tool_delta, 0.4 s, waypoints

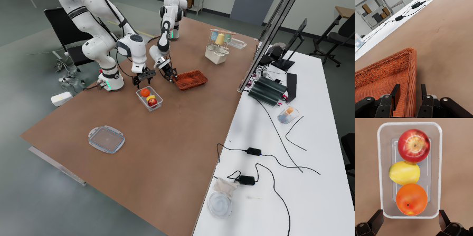R -203 740 825, 0 100 0, -78 0 -62, 88. L 36 825 1012, 60 44 -66, -79 46 -40, 37. Camera 868, 6 81 59, 100 -7 0

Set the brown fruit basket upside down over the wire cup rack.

R500500500501500500501 L502504504500500500463
